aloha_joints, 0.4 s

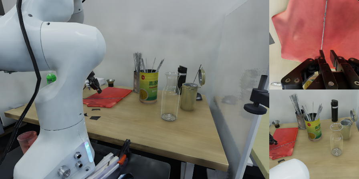R joints 42 34 -2 -111 -38 133 129, 508 315 68, 23 -39 -89, 87 49 1, 20. Camera -218 -335 386, 85 43 -31, 45 -89 0
[0.725, 0.588, -0.026, -1.930, -0.663, 2.322, 2.244, 0.23]

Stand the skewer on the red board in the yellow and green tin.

[0.440, 0.520, 0.056, -2.044, -0.451, 2.525, 1.911, 0.22]
